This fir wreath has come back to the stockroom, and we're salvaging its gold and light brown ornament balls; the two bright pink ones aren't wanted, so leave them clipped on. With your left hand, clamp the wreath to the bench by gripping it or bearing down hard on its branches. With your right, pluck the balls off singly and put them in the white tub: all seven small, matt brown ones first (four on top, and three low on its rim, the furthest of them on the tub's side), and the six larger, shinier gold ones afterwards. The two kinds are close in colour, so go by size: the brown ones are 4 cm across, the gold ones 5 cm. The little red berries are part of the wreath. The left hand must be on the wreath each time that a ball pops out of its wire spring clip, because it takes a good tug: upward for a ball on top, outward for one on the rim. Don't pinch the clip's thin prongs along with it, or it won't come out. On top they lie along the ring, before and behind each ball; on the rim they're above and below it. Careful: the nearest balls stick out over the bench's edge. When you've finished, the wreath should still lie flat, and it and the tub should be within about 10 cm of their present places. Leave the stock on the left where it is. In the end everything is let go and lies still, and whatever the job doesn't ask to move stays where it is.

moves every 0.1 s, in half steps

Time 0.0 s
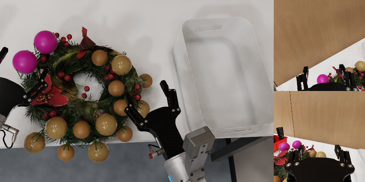C567 R533661319458501591409504458072e587662182 L476651325536495593591523466073e422658188

R500502500493502504486 L503506500496504501460
R503506500484502507486 L504512499493510504460
R504508499470504513491 L506522497484520510460
R507512499459508518500 L507534499476526513465
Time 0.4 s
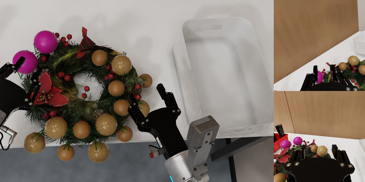C567 R533665319460514591408490461060e586663183 L478655324547505588586522454023e419656190

R506506500456508521500 L506536500475528514477
R506506503455508523500 L507536499476530515491
R508504503455510523500 L506536500476530515500
R506504503456510524500 L506534503475530514500
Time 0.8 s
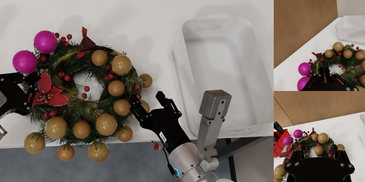C567 R535669318461540583410464475059e577665188 L481664323564526572570519431003e413650199

R506502503456510524500 L506534503473530515500
R507504504455508523500 L504532504475530517500
R506504506453508524500e421492573 L506532503476530515500
R507502507455510525500e469484576 L504532504476530515500
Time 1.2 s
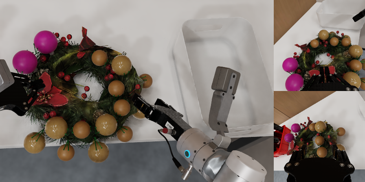C567 R536672317458558570416446494059e563665198 L483671322573544552553512416003e412643210

R507504507459510521500 L510530504476528513500
R513512504458508517500 L511526506477524511500
R510508504469506511500e518482550 L508516506486516508500
R504500507482504507500e532486530 L506506506493510504500
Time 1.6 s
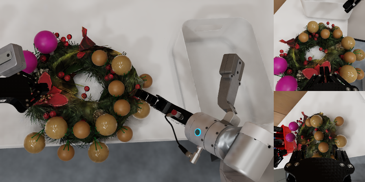C567 R536673317453570554425436516059e564662210 L485678321577557530536500407003e417634223

R506502503493500501500 L503504503497506503500
R503500503
hold
hold
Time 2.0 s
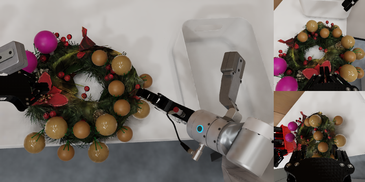C567 R537673318452570553425436517059e567661211 L485678322577558528535500406003e418633225

hold
R497506500496502501500 L507516501
R496512499493502501500 L514534503
R487520499489502506500e533494507 L520554503
R482526499483502508500e542492509 L521564501
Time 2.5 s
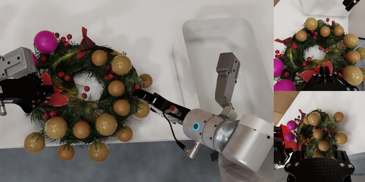C567 R535676317451572549427435522059e569660212 L487685323577557529534501406003e422634226

R489534497482502504500 L513554499
R486532497483502506500 L506538497
R482530499483504508500e527490513 L496530499
R480530497482504510500e537486514 L493532496499500501500
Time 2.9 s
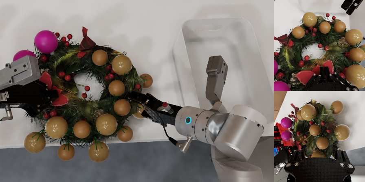C567 R531682317447575540432435532059e573659215 L489691323578556528533501406003e425635227

R490532496484502504500 L484540493496500507500
R489528497484502504500 L477548489493498510500
R489516500489502506500e525486514 L473550484491498511505
R490508501493502504500e538484510 L470554484491498511505
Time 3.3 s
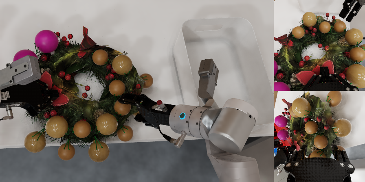C567 R529687316445576534435435540059e577657217 L489691323578556528533502405002e426635228

R504508501 L472552486491498511505
L472550486491496511505
L472550486493496510505
L472550486493496510505
L472550486493496510505
L472550486493496510505
L472550486493496510505
L472550486493496510505
R492512506 L472550486493496510505
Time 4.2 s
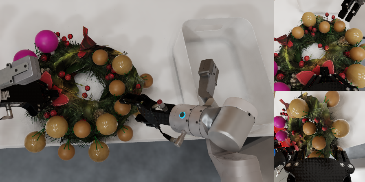C567 R529688317445577533435436540059e580655218 L489691323578556527532502405001e427634228

R482524513501498501500 L472550486491496511505
R477528511e506492508 L472550486491496511505
R477528508e510492510 L472550486493496510505
R490522507 L472550486493494510505
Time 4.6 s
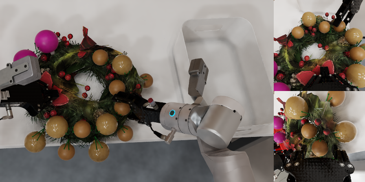C567 R525693319444576533435435539059e580654220 L489691323578556528532502405001e427634228

R492516506 L472550486493494510505
R494506503501500499460 L472550483490496510505
R496502499500500500460 L472550483490496510505
R497500500500500500460 L472550483490496510505
